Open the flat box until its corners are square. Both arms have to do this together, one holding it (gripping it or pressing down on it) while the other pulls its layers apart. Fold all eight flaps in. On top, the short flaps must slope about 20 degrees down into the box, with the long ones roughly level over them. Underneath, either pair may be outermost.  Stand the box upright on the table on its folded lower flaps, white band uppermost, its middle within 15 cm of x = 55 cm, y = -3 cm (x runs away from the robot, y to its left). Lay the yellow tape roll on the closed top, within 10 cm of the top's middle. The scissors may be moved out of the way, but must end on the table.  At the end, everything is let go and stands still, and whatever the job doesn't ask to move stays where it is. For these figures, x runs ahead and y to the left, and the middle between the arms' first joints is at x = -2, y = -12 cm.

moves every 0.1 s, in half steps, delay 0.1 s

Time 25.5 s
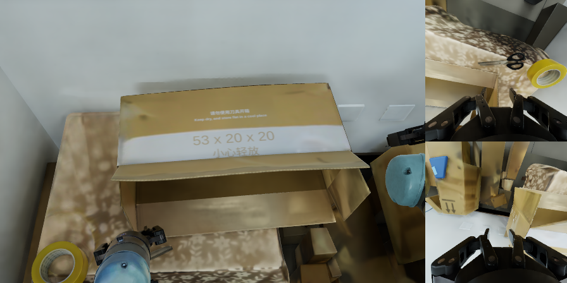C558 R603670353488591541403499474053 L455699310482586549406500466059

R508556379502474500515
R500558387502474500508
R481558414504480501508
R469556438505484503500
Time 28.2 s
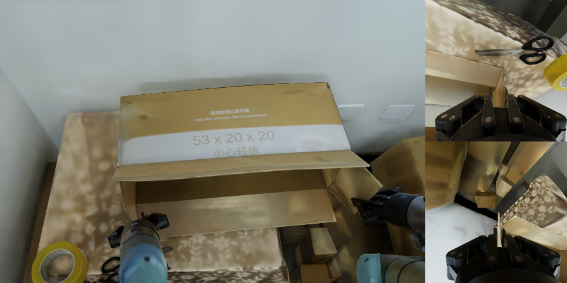C558 R589712338464579550419500442014 L454711324476578557408500461021

R499502502500500500486 L502506501498498500485
R498502500500500500486 L498504500498500500487
R498502500498500500495 L500504498498500499495
R500502498500500500495 L500500498500500500495
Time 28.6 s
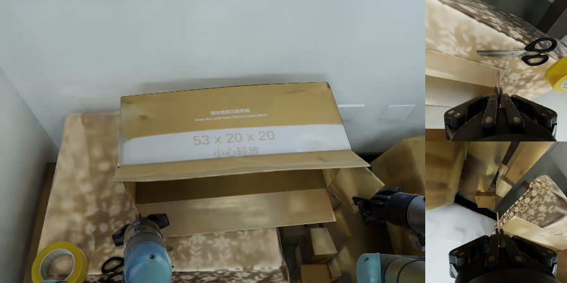C558 R589712338464579550419500442005 L454712325475579556409499460005

R500502498500500500495 L500500498500500500495
hold
hold
hold
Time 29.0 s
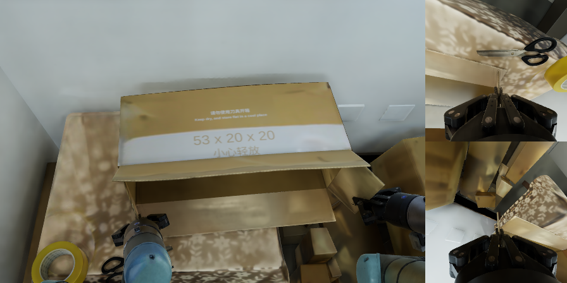C558 R589712338464579550419500442005 L454712324475579556409500460004

hold
R494484493492500500495 L495484495493500498495
R491468488485500499495 L491468488487500497495
R486446485479500499495 L486446485479500497495
R484438485479500497495 L486438485477500497495
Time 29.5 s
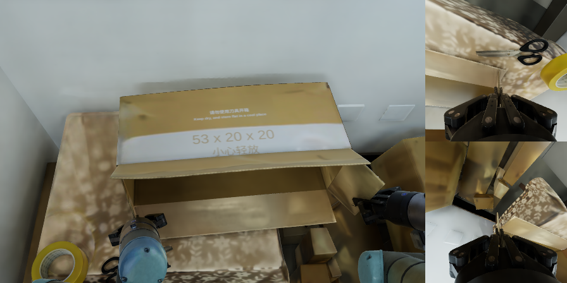C558 R588709336464582545419496442005 L453709323476582552408498460004

R480428486472500496495 L482428486473500498495
R480426484470500497495 L480424484470500497495
R477420489467500498495 L477420489467500498495
R475420490464500496495 L473418490464500496495
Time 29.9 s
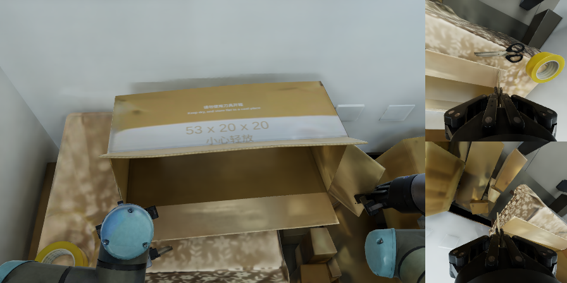C558 R585697333466589530419487443005 L450697320477590536408492461004

R472418496462500497495 L472416496462500497495
R471418499460500495495 L471416499460500495495
R468420506460500495495 L468418506460500495495
R467422508458498496495 L467420508458500496495
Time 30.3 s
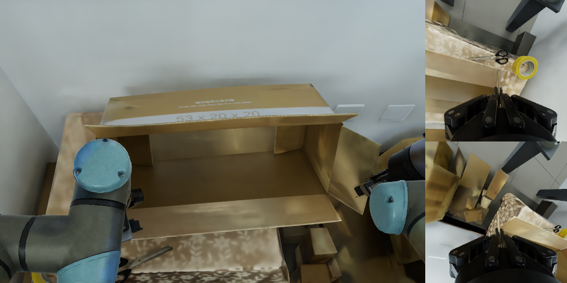C558 R580683332468594507418476448005 L445683318479597512408485463004

R466428514458500496495 L466426514458500496495
R467432518456500496495 L468430520456500496495
R465438525456500496495 L465438525456500496495
R465442525456500496495 L465440527456500496495
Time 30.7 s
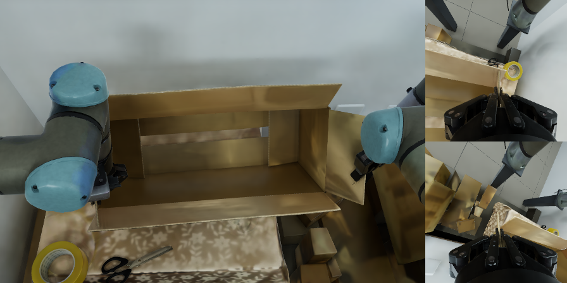C558 R574670334470594480417465456005 L439670321482597486408478469004

R464448529458500496495 L464446529458500496495
R466452531458500496495 L466452531458500496495
R467462533460500497495 L467460533460500495495
R469466532462500497495 L467466535460500497495
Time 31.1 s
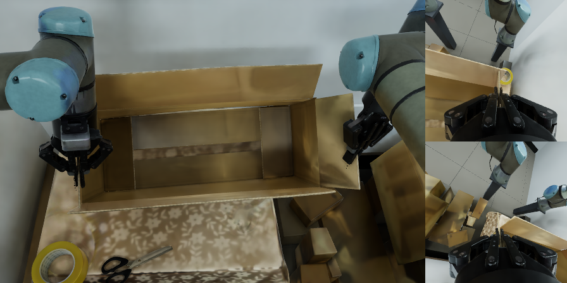C558 R568661339473585456416456467005 L433661326484590460407473475004

R469476532464500496495 L469474534464500496495
R471480532467500498495 L471478534467500498495
R474490529470500497495 L474486529470500497495
R477494526473500498495 L476492526473500498495
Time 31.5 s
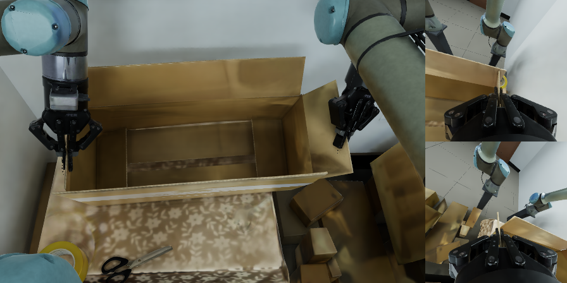C558 R562657344474574438416452477005 L428656332486579441406470482004

R481498523477500497495 L480498521477500497495
R482500521479500499495 L482500521479500499495
R490500511489500498495 L491500513487500499495
R495500505 L495500505
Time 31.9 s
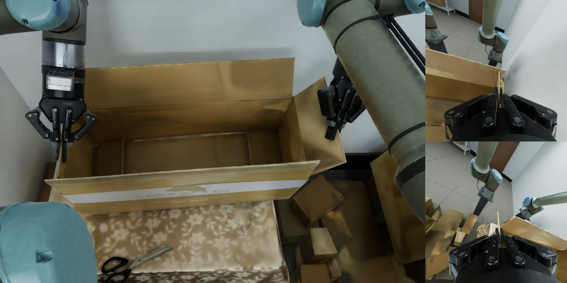C558 R559656348475565428415450484005 L424656336487570430406469486004

hold
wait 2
R500500500 L500500500
R500502500 L500502500
R500504500 L500504500
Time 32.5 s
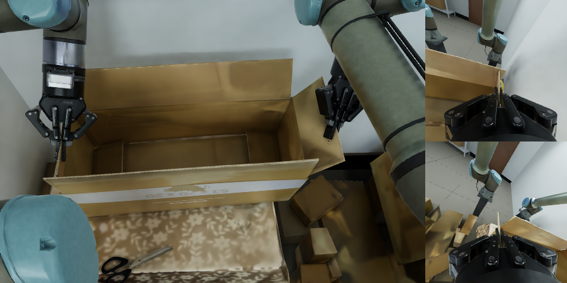C558 R559657348475564427415450485005 L424656336488569429406469486004

R500506500 L500504500
R500506500 L500504500
R500508500 L500504500
R500506500
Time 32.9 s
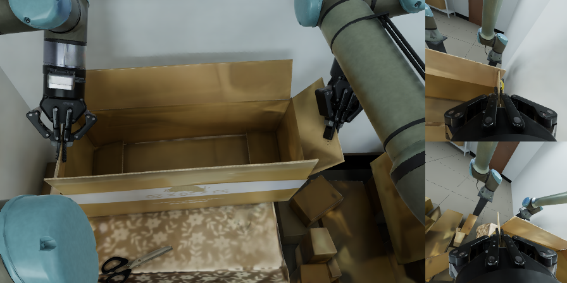C558 R559657348475564427415450485005 L424657336488569429406469486004

R500506500 L500504500
R500506500
R500508500 L500504500
R500506500
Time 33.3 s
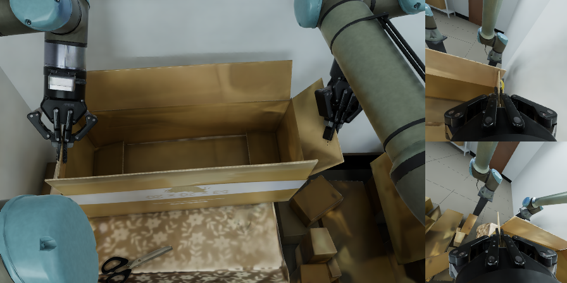C558 R559658349475564428415450485005 L424658336488569429406469486004

R500506500 L500504500
R500508500 L500504500
R500508500 L500506500
R500508500
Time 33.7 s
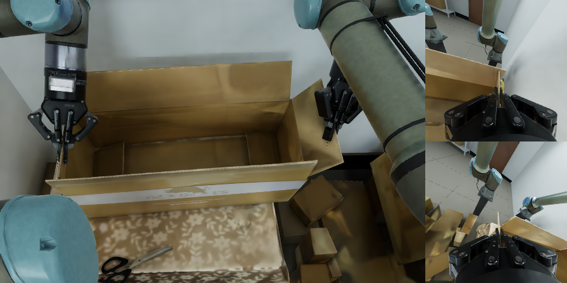C558 R559659349475564428415450484005 L424658336488569429406469486004

R500506498 L500504500
R500500500 L500500500
R500500500
L500498500
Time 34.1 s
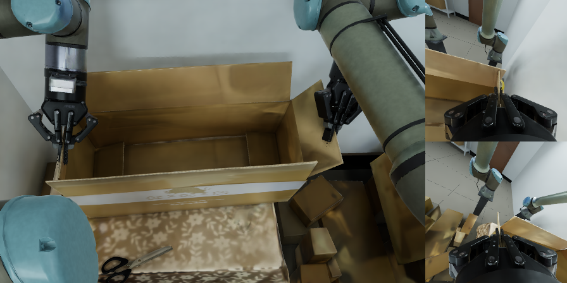C558 R559659349475564428415450484005 L424659336488569429406469486004

hold
hold
R500504500500500500535 L500498500500500500535
R500502500500500500535 L500498502500500500535
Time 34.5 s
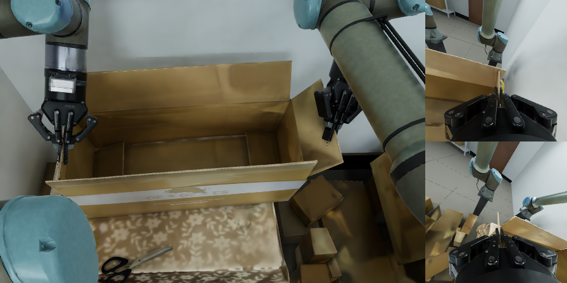C558 R559659349475564428415450484005 L424659336488569429406469486005

R500500502500500500535 L500496502500500500534
R500498502500500500525 L500498502500500500523
R479496507508506490520 L516506515513506493519
R455494511516512480508 L529512528525510486509
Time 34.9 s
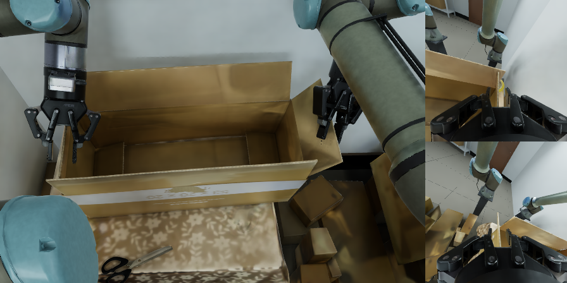C558 R558659349475565428415450485039 L424658336488570429406469486039

R435490514522516472513 L542516537537514481515
R436488515522514472507 L541514535537514481508
R437492513526514473509 L543516533547514481507
R437498511530514472500 L544516530555512481500
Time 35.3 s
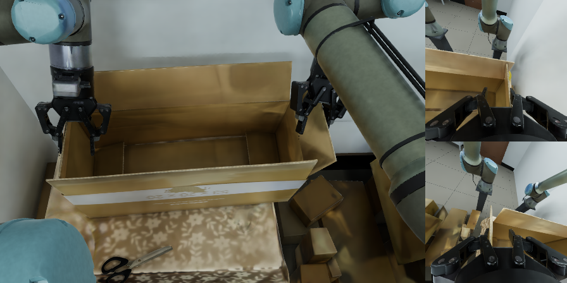C558 R548658352481576438407466487053 L431661342491584446402482489055

R436506509537514473500 L542524529562508483500
R436510509539512472500 L536530528558506486500
R441518512541510476500 L527538528555504491500
R444526514544508479500 L523538527550504494500
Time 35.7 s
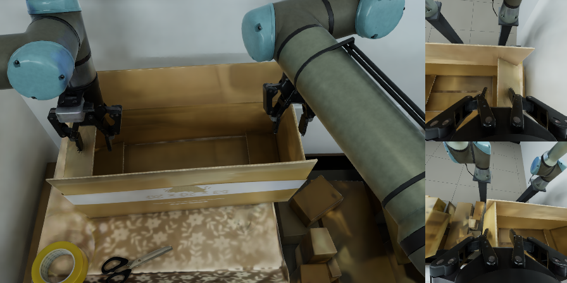C558 R537659353491590458402486490056 L438666348498598480401496490055

R451538518546504487500 L516542523541502498500
R457544519549502488500 L513542520533502500500
R468548520546502493500 L510538514521500501500
R472550521544502496500 L508532508511500502500
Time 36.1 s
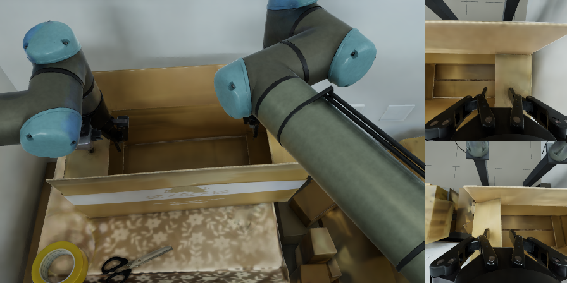C558 R528667357499599486400498491056 L440674352499600505400500491055

R482546519533502500500 L506528507504500501500
R485542516527500502500 L505530505504500499500
R490534511515500503500 L503520503
R491530506511500502500 L502510501
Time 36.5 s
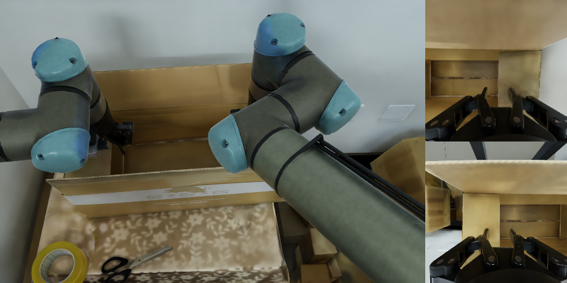C558 R525675360500600506400500491056 L441678353499600510400500491055

R495516503
R498508500
hold
hold
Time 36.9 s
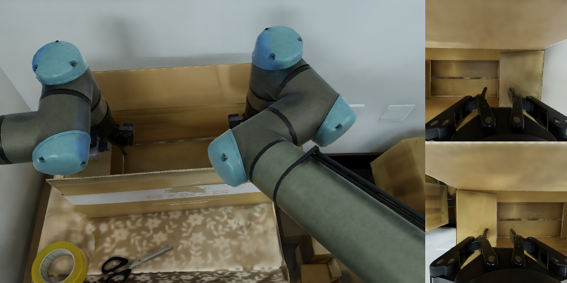C558 R524678360499600509400500492056 L441679353499600510400500491055

R499452504500500500484 L504456491500500500488
R498404511500500500484 L508412482500500500488
R496366519502500500469 L510374475500500502477
R498372525502500500482 L512376474500500502488
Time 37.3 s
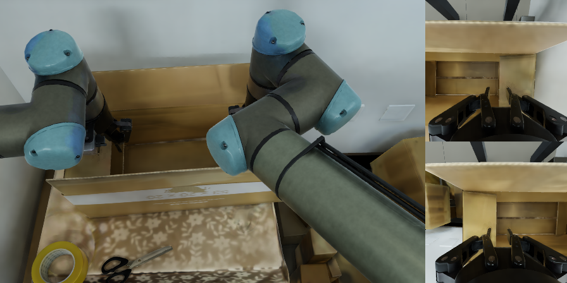C558 R524668361499600509400500492041 L442670351499600510400500491043

R495396548502500500476 L511384469500500500477
R495418571500500502489 L511392462500500500488
R492456603500500500486 L515426435502502500482
R490470620500500500494 L516456412502500500493
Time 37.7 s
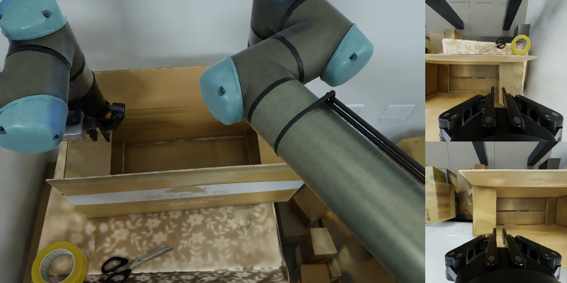C558 R523650371499599510400500492016 L444650345499600509400500491019

R489484634500500500489 L518490387500500500486
R491484634500500500493 L518500380500500500492
R491496624500500500490 L516516387500502500487
R490506611500498500495 L514524398500500500494
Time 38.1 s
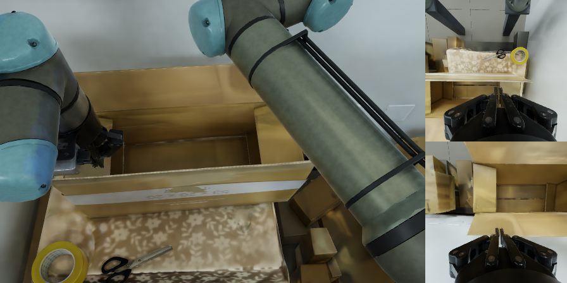C558 R521647394499599510400500492005 L447647326499600510400500491005

R496540569 L510548446500500500495
R500566533 L508566484
R505554468 L500558535
R506518433 L498536558
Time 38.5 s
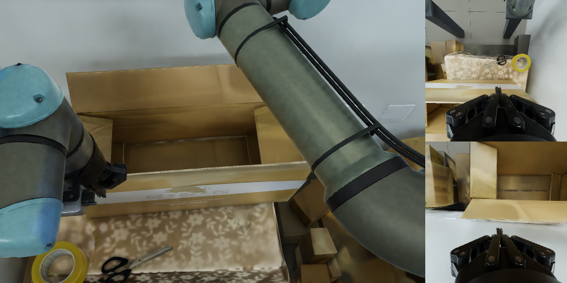C558 R520655405499600510400500491000 L448656318499599510400500491000

R507486410 L492518578
R507482416 L493518582
R507486420 L492532578
R507494418 L493542572
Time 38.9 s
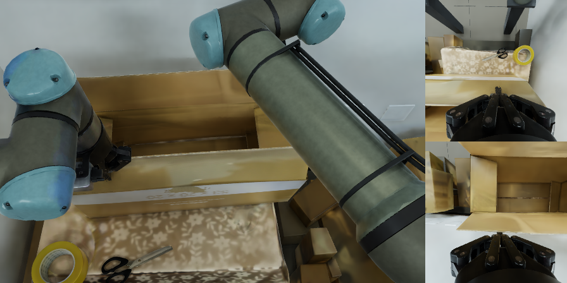C558 R521654391499600510400500491000 L448661331499600510400500491000

R506512420 L495552555
R506524424 L496550542
R505544435 L498544525
R505554445 L497538515
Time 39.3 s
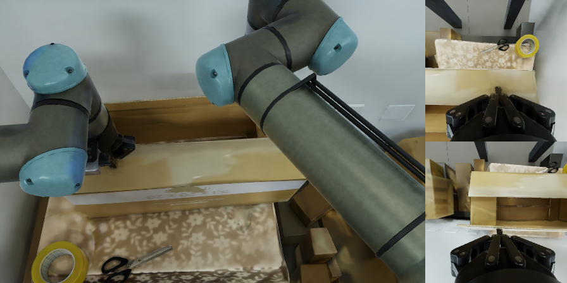C558 R522657377499600510400500491000 L447669340499599510400500491000

R503560462 L499522506
R502556475 L500510502
R501544487
R500536492
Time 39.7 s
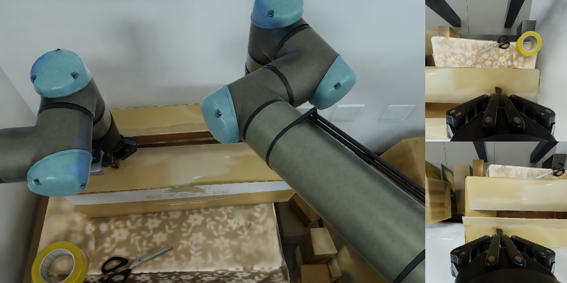C558 R523668370499600510400500491000 L447673342499599510400500491000

R500518498
R500506498
hold
hold
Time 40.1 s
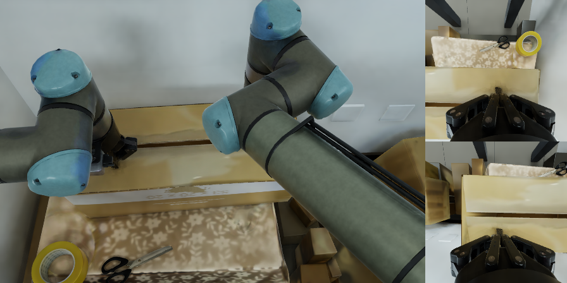C558 R523671370499599510400500491000 L447673342499599510400500491000

hold
R508468492 L493480473
R517438486 L487460446
R538416477502500501514 L466460409502500500514
R555422472504500501507 L450476395502500501508
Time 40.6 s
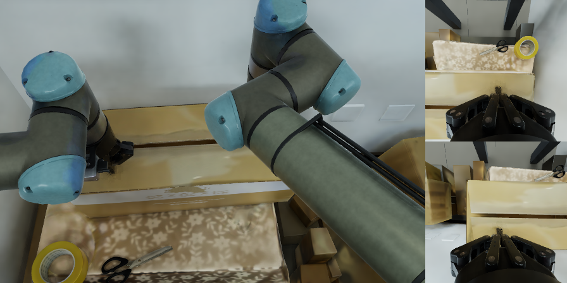C558 R525665368499599510400500491000 L445669336499600510400500491000

R578428465508500500520 L438492381504500501514
R591434460510500500509 L437494382
R599436458511500502525 L436498380504500499514
R601438457511500502515 L436498380504500499508
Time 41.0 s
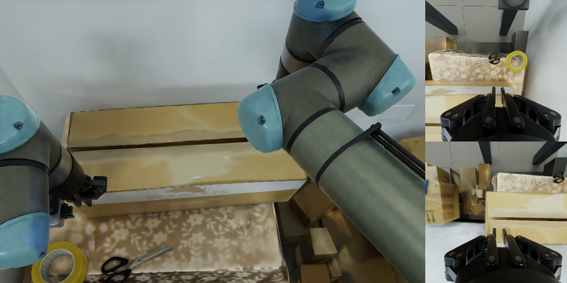C558 R538652361499599515400500491019 L435667315499599511400500491015

R599438458511500502526 L443512392504500499516
R599438458513500501516 L448524405504500501508
R599438458513500501526 L466560442502500500517
R599438458513500501516 L478586468502500500509
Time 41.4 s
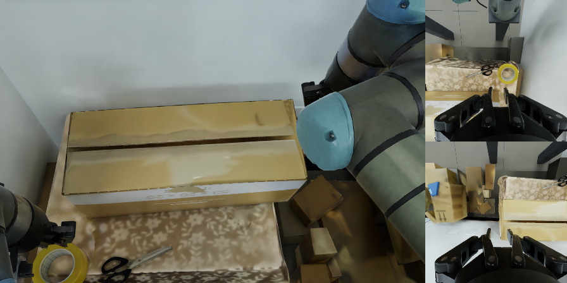C558 R556641354498598522400500491045 L425670296499599513400500491030

R565460472506500501513 L491616498500500500519
R530482487 L495624505500500500511
L498622511500500500515
L500612510500500500506
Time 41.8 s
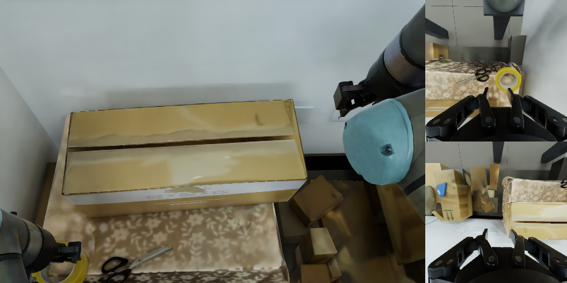C558 R566635349497597526400500491060 L423690295499599513400500491049

L500590510500500500506
L500578510
L498542507
L499520502
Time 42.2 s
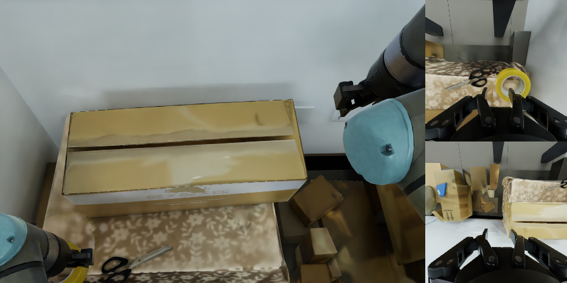C558 R566635349497597525400500491060 L423706296499599513400500491055

L498498500
hold
L499518502
L497538505
L498550507
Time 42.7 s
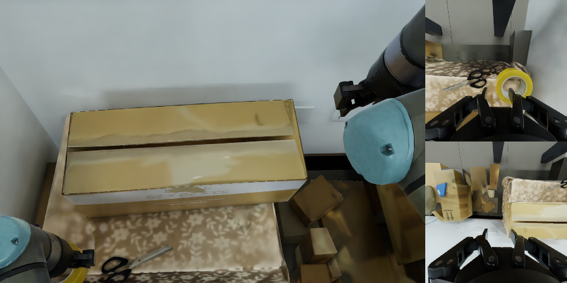C558 R566635349497597526400500491060 L423709297499599513400500491055

L497544505
L497538505
L499536504
L498534507
